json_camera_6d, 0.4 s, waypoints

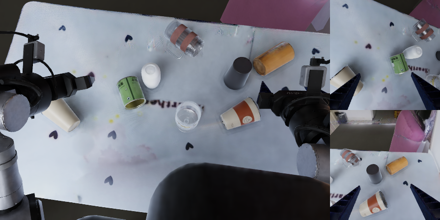R 299 -65 718, -1 -61 80, 100 1 1, 103. L -239 -74 761, 25 -29 92, 95 -13 -30, 103. Camera 911, 0 -31 -95
{"right": {"position": [0.299, -0.065, 0.718], "rotation": [0.013, -0.795, -0.606, 1.000, 0.007, 0.012], "gripper": 0.103}, "left": {"position": [-0.239, -0.074, 0.761], "rotation": [-0.208, -0.947, -0.243, 0.946, -0.132, -0.296], "gripper": 0.103}}

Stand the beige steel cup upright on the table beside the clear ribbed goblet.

{"right": {"position": [0.299, -0.065, 0.718], "rotation": [0.013, -0.795, -0.606, 1.000, 0.007, 0.012], "gripper": 0.103}, "left": {"position": [-0.323, -0.031, 0.801], "rotation": [-0.503, -0.855, 0.126, 0.834, -0.518, -0.188], "gripper": 0.103}}
